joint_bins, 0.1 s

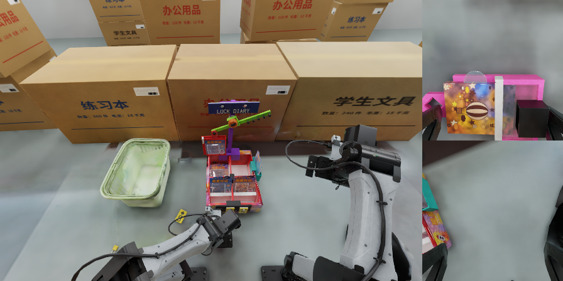R joints -24 75 95 -83 -1 -2, 250 -309 296, 42 -17 -89, -37 -93 0, 97. L joints -53 66 30 -46 -10 -51, 132 75 26, 23 0 -97, -3 -100 0, 97. Camera -71 69 822, 68 1 -73, -1 -100 -2

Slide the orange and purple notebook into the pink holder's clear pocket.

128 128 128 128 128 128 254 128 128 127 129 128 128 255
